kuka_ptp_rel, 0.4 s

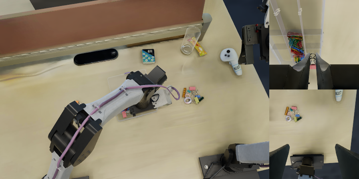R joints -12 86 110 -88 -5 -9, 272 -359 317, 44 -1 -90, -3 -100 0, 87. L joints -52 124 95 -59 2 32, 247 8 40, -1 -6 -100, -99 -10 2, 10. Camera 3 43 868, 38 -6 -92, -16 -99 0

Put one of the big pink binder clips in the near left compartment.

L: PTP_REL {A1 -0.04, A2 0.00, A3 -0.44, A4 0.31, A5 -0.13, A6 -0.10}
L: GRIP(0.3)
